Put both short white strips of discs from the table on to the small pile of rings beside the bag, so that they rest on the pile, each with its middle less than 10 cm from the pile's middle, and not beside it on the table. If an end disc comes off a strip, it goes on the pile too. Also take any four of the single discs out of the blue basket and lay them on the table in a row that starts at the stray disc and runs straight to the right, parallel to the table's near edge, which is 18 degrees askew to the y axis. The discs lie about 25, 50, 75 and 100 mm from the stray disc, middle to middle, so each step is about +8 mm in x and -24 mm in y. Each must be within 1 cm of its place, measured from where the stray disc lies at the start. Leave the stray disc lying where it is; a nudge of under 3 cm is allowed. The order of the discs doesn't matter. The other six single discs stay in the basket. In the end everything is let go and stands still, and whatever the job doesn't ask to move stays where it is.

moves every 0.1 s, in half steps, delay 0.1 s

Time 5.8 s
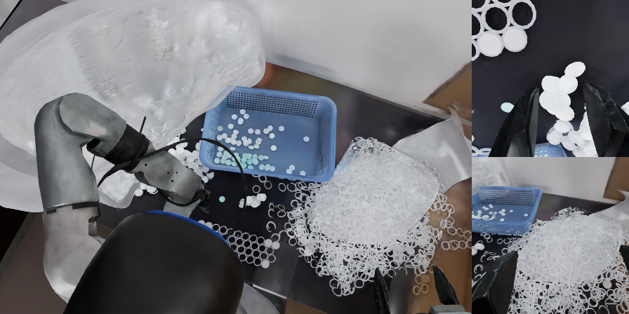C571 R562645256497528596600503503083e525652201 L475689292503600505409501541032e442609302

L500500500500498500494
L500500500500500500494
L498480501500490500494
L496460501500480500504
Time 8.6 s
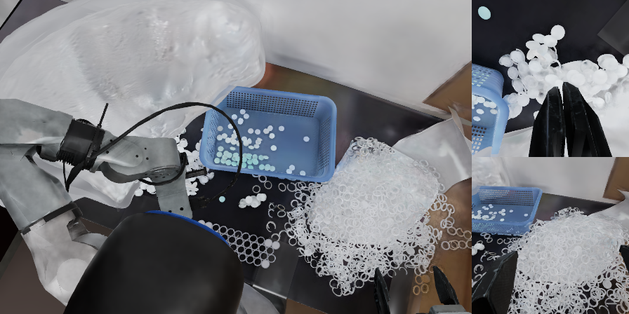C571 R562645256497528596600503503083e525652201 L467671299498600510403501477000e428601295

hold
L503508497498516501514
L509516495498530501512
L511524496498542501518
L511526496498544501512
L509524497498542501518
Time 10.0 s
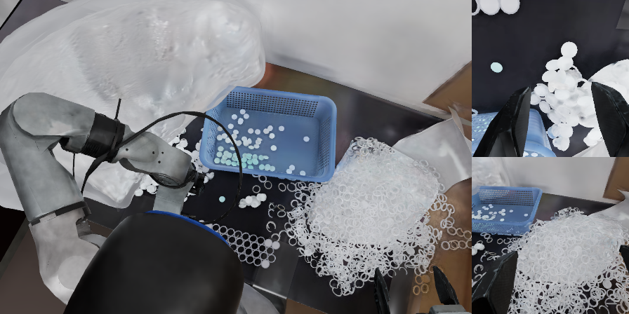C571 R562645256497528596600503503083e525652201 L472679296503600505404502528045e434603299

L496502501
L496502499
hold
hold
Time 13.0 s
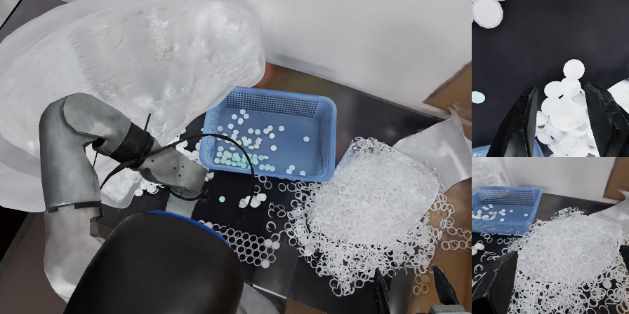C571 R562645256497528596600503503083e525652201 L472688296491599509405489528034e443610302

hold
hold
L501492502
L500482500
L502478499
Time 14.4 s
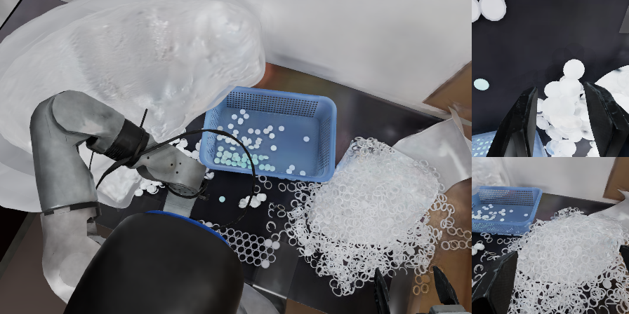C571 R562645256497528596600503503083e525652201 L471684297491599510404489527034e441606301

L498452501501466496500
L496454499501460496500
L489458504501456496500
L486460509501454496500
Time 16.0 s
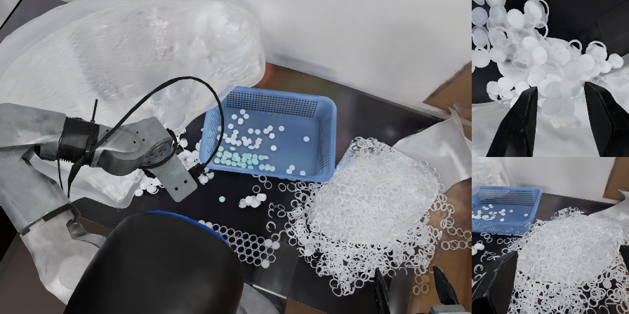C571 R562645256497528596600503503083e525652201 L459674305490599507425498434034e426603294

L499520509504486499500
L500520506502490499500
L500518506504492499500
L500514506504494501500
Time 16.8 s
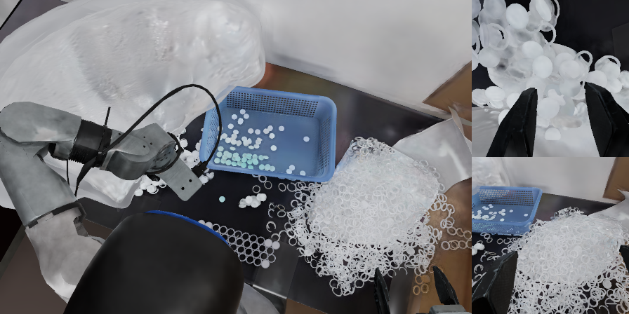C571 R562645256497528596600503503083e525652201 L458680306490599508432499426034e429607297

L499502504
L499500504
L499500504
L499502504
L499502504
L501500502500498500514
L501500502500500500507
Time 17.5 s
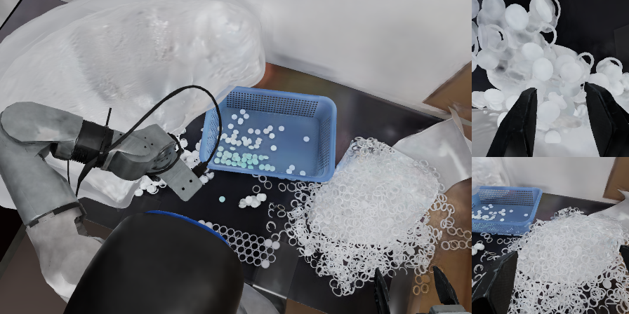C571 R562645256497528596600503503083e525652201 L458681306490599508433499426037e429607297

hold
hold
hold
hold
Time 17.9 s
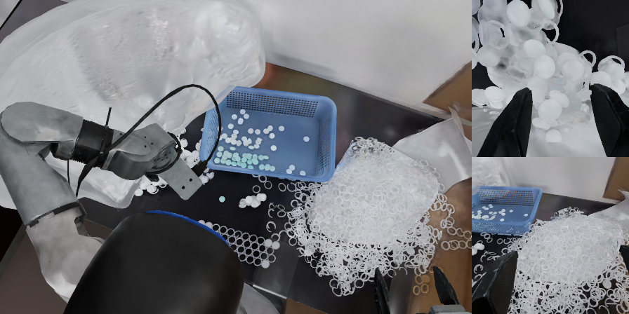C571 R562645256497528596600503503083e525652201 L458681307490599509433499426042e429607297

hold
L500470500500502500500
L500442500500506500500
L505438496500522500500
L511454490498536501500
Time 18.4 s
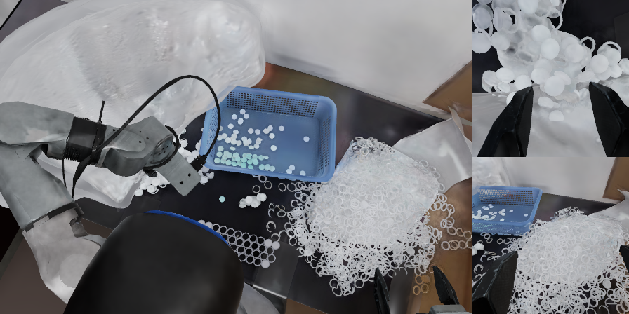C571 R562645256497528596600503503083e525652201 L458674308490599510432501427042e427604295

L519470487499544503500
L527478486501546502500
L535486485501546502500
L538490487503546501500
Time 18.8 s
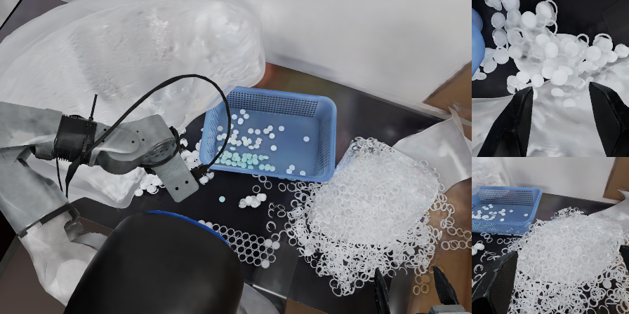C571 R562645256497528596600503503083e525652201 L462668306493599512416500446042e427600294

L540496488503544501500
L542498487502544499500
L542500487502544499500
L543502489504544499500
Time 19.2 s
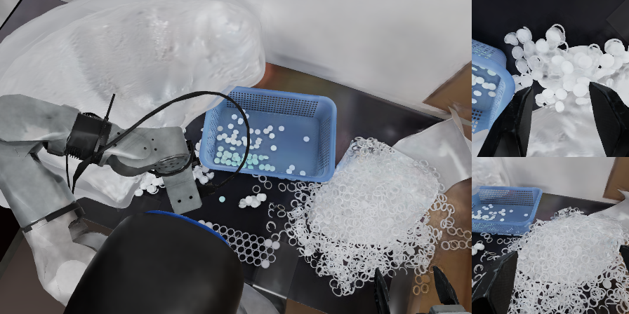C571 R562645256497528596600503503083e525652201 L469668303495599513404499471042e432599296

L543504491504544499500
L543504491504542499500
L542506492504542499500
L541508490504542499500
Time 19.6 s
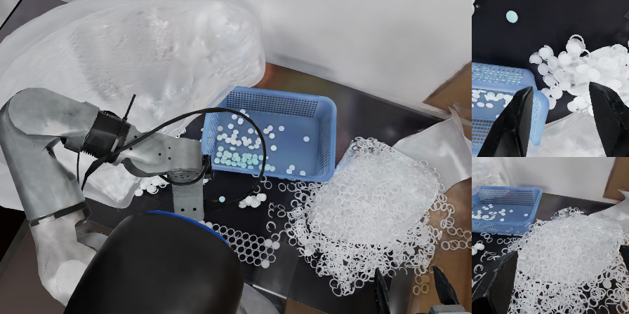C571 R562645256497528596600503503083e525652201 L477669300499599515400499498042e437599298

L541510490504544499500
L541510490501544497500
L542510492501542497500
L542510492501542497500
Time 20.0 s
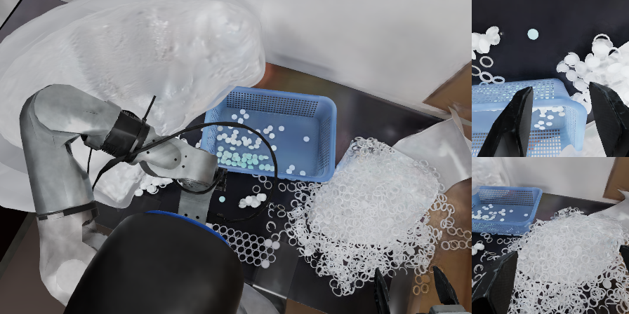C571 R562645256497528596600503503083e525652201 L484671298504599516403500525042e444599300

L541510490504542499500
L541510490504544499500
L541512490501544497500
L540512492501542497500
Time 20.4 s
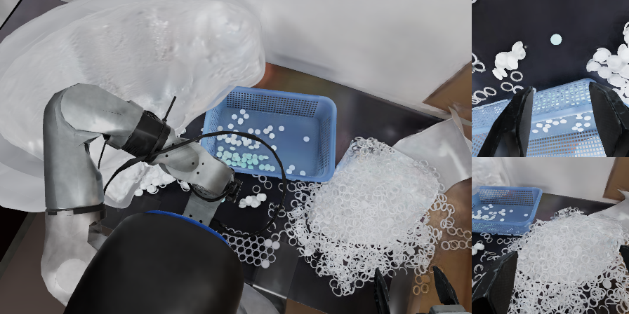C571 R562645256497528596600503503083e525652201 L491673295509599515413500550042e450600301

L540512492501542497500
L539512490503542497500
L538514493501542497500
L536512494501538497500
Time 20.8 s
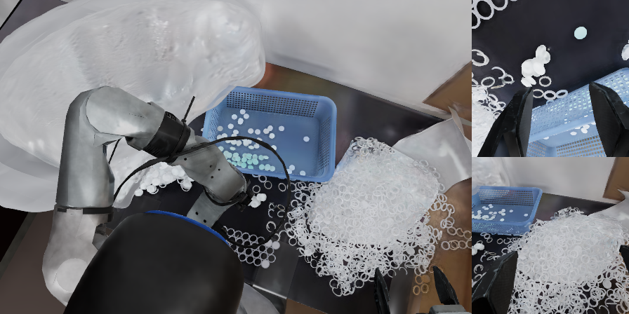C571 R562645256497528596600503503083e525652201 L498676293514598512430501571042e457602301

L527508497502528499500
L519508500502518499500
L515510499501514497500
L515510499501512497500
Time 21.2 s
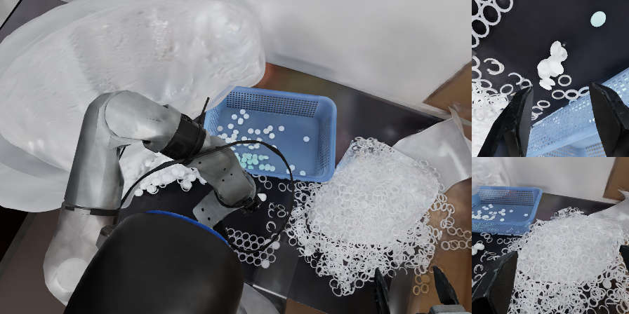C571 R562645256497528596600503503083e525652201 L502678291516598509443502582042e462603300

L515510499501510497500
L511506502502506499500
L506508504
L501512504
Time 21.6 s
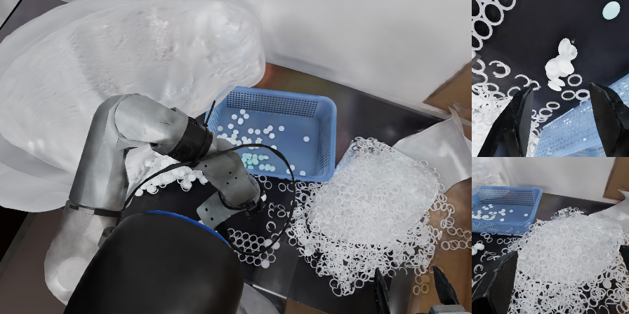C571 R562645256497528596600503503083e525652201 L505680291518598508448502586042e464605300

L499510504
L499504504
L502500506
L501500504
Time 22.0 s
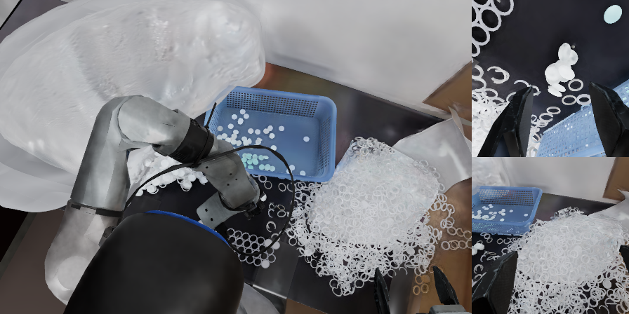C571 R562645256497528596600503503083e525652201 L504682291517598508449502586042e464606300

L501500504
L501500504
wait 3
L503510501
L503520501
L503530503
L503532503
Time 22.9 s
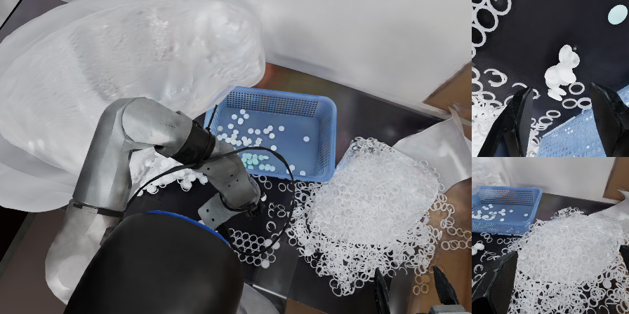C571 R562645256497528596600503503083e525652201 L505684291517598508448502586042e465607300

L503526503
L503518503
L501510504
L501504502
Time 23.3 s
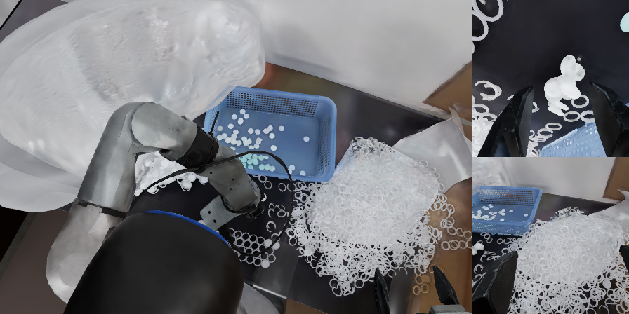C571 R562645256497528596600503503083e525652201 L505689291517598509448502586042e466611300

L500502500500502500494
L499500498500502500494
L497500499500502500488
L497500499498500501488
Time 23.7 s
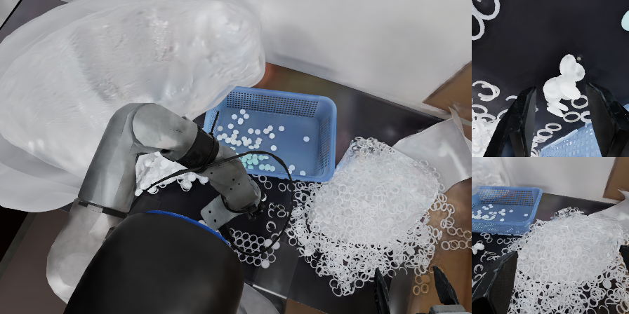C571 R562645256497528596600503503083e525652201 L505689291518598509449501586035e466611300

L498500501500500500488
L497500499500500500488
L499500498500500500488
L500500500500500500494
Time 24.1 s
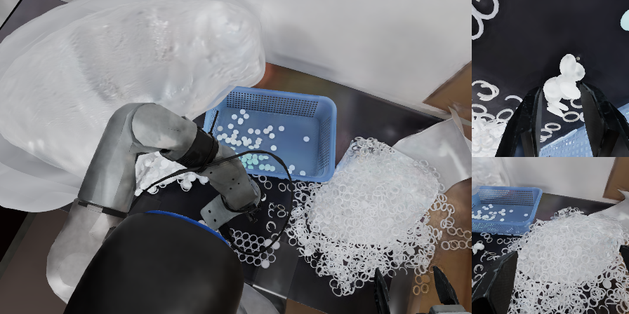C571 R562645256497528596600503503083e525652201 L505689291518598509448502586027e466611300

L501500502500500500494
L499480496500490500494
L497458492498482501504
L499446485496468501500
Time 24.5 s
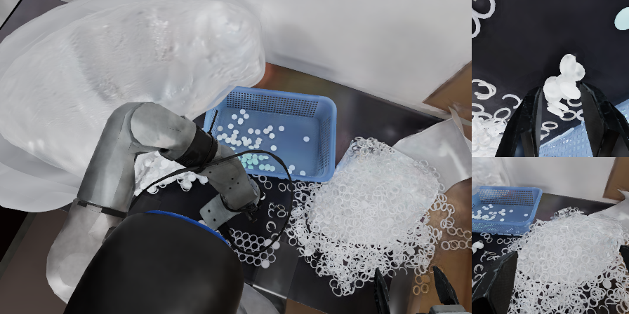C571 R562645256497528596600503503083e525652201 L505687292517598510446501584027e465610300

L500446481496460501500
L497448480496456499500
L494446483497454499500
L490446484497454499500
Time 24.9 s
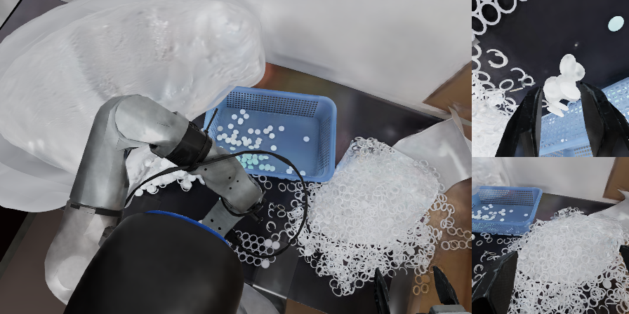C571 R562645256497528596600503503083e525652201 L504678290514598513428500570027e463605300

L489448487496454499500
L482450491496456499500
L479450495496456501500
L472456499498456501500
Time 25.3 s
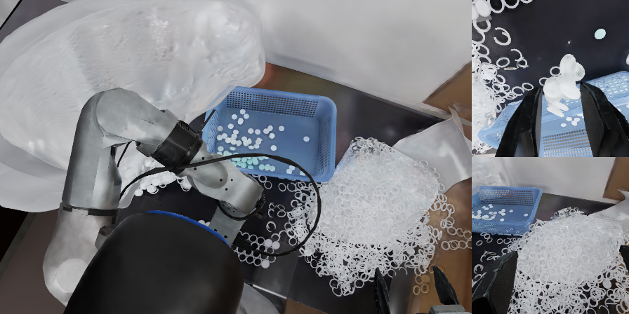C571 R562645256497528596600503503083e525652201 L501669289509598516412500548027e460601300

L468462505497454499500
L462472513497454499500
L459478517496456499500
L459486521498456501500
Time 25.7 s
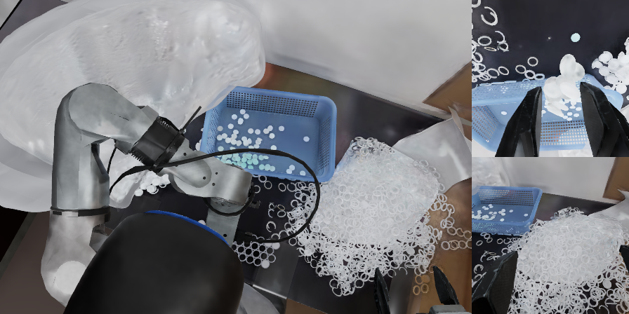C571 R562645256497528596600503503083e525652201 L495663291504598517403500522027e454598300

L459492523498456501500
L461500527498458501500
L457506530498456501500
L457512530498456501500
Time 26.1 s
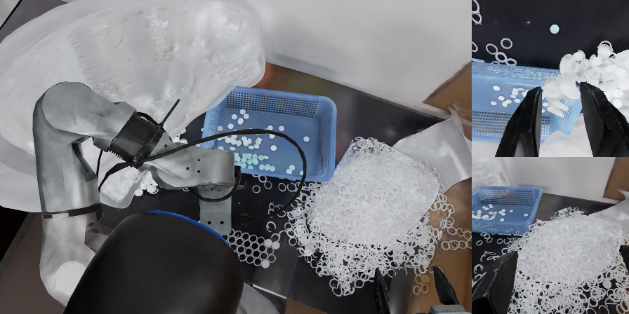C571 R562645256497528596600503503083e525652201 L487662295500599516400500496027e448597300

L459514529498456501500
L459516529497456499500
L460516531497456499500
L463518532499456498500
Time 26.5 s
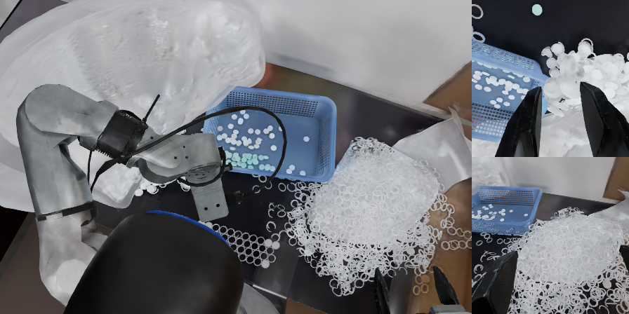C571 R562645256497528596600503503083e525652201 L480664300495599514405500470027e442599300

L464518532500456500500
L464520532500454500500
L465522533499454498500
L467526533499454498500
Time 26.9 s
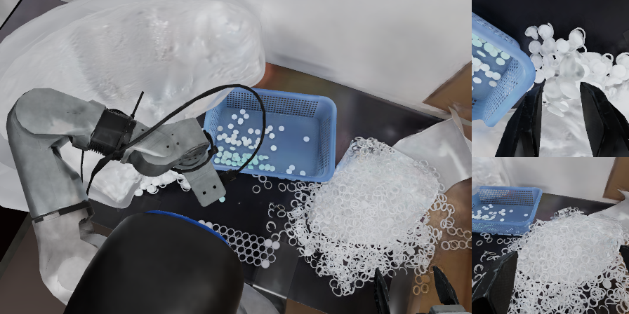C571 R562645256497528596600503503083e525652201 L473668305492599512416500445027e438601299

L470528534499454498500
L476532529500456500500
L484532527502460499500
L494524519501470497500
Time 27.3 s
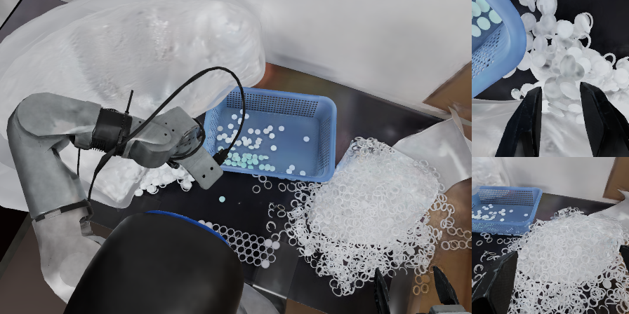C571 R562645256497528596600503503083e525652201 L468674310489599508434498425027e436606300

L501518515501482497500
L506516511501488497500
L509516507501492497500
L506514506501494497500
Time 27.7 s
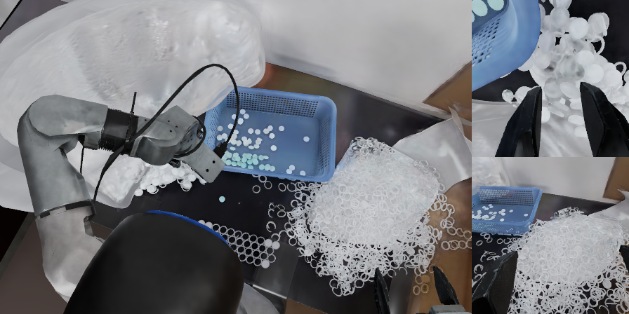C571 R562645256497528596600503503083e525652201 L467678312488599506443498418027e437609301

L506512506503494497500
L506512504
L506512504
L505510502
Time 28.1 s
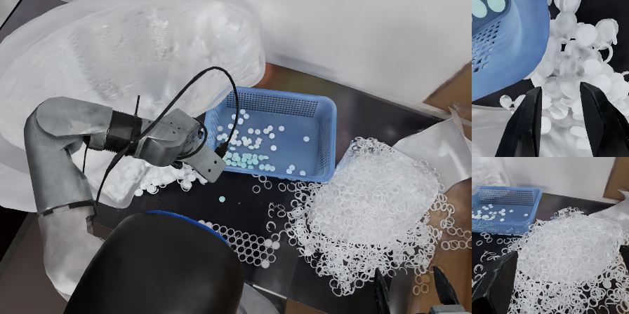C571 R562645256497528596600503503083e525652201 L467681312488599507445499416027e438611301

L506504504
L505502502
L503502501
hold
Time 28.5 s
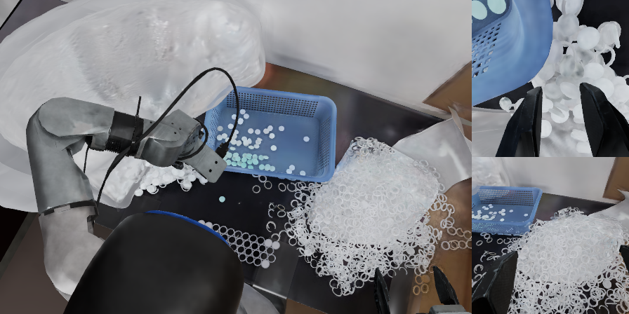C571 R562645256497528596600503503083e525652201 L468681312488599507446499416027e438612301

hold
hold
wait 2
L501502502500502500514
L501500502500502500507
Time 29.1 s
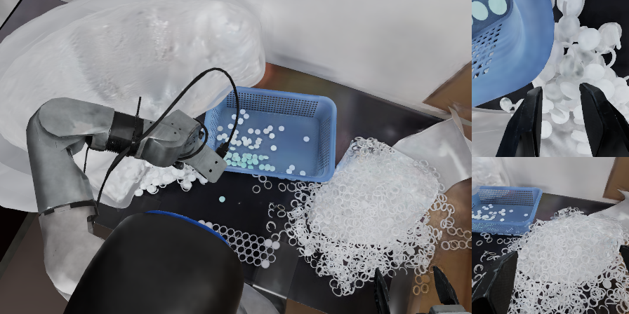C571 R562645256497528596600503503083e525652201 L468682312489599507446500416029e438612301

hold
hold
hold
hold
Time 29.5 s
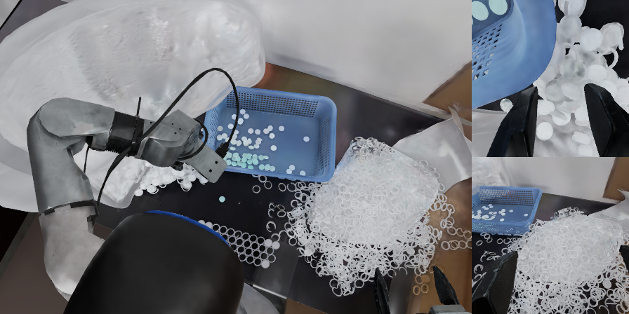C571 R562645256497528596600503503083e525652201 L468682312489599507446500416034e438612301

hold
L500468500500498500500
L502436499497494499500
L513422500492482490500
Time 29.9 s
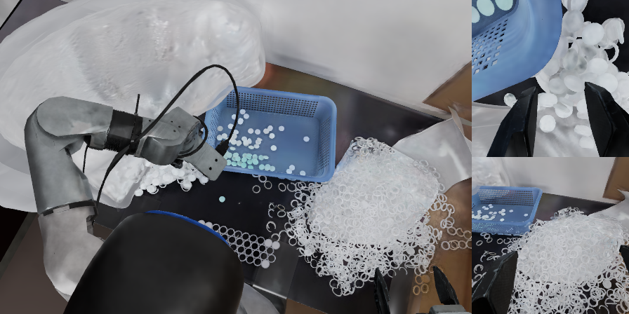C571 R562645256497528596600503503083e525652201 L468678314489599508446501416034e437610301

L523428498487472481500
L544444506485466476495
L561454517487464475495
L574472525489464474500
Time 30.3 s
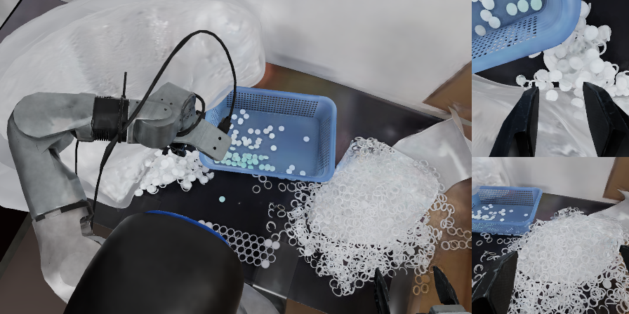C571 R562645256497528596600503503083e525652201 L473667315498600502459501409031e437605300

L578482528491462474500
L578494530492460471500
L579498532494460470500
L579502532494462470494
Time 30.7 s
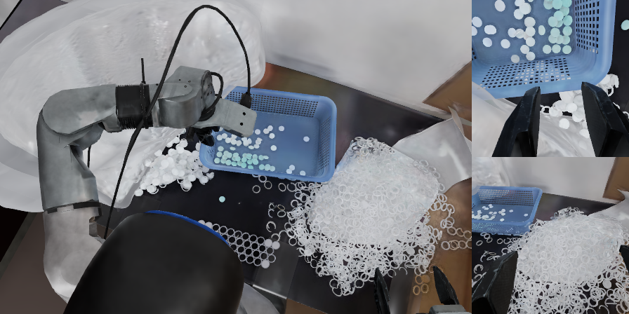C571 R562645256497528596600503503083e525652201 L486665319512599498479500402030e444608302

L577504532496462472494
L576506535498460471495
L576508535500460470500
L575510533500462470500
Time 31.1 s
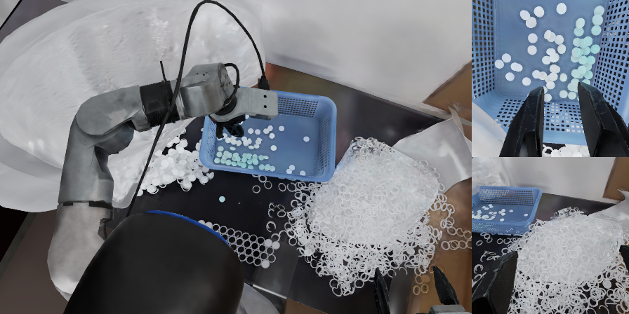C571 R562645256497528596600503503083e525652201 L500668324528596501501500400023e452615303

L575512533503462471500
L573518532503462471500
L569520533505462473500
L546510522503476480500
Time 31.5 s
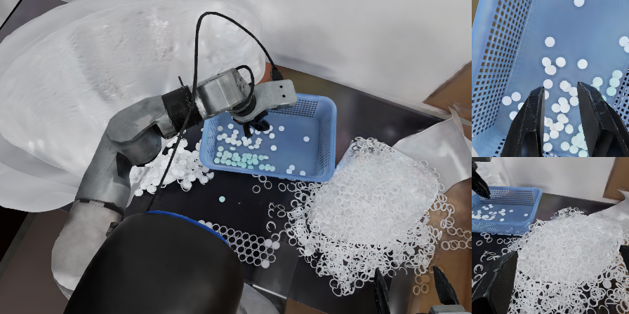C571 R562645256497528596600503503083e525652201 L513673329541591510523500403023e460622302

L538512518504480482500
L534518518505480483500
L538522512505480483500
L529512511504486486500
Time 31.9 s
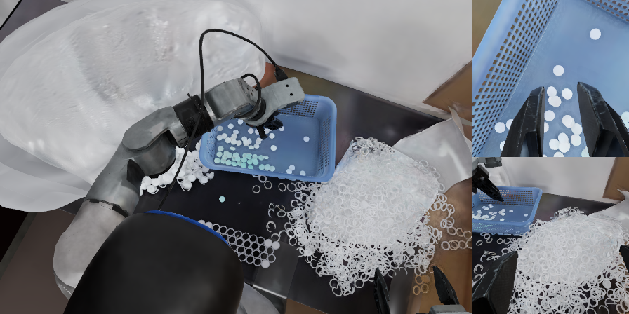C571 R562645256497528596600503503083e525652201 L520677333547586519537500407023e464627300

L521512505502490489500
L516512503504494492500
L515512499502496493500
L515510499502498493500
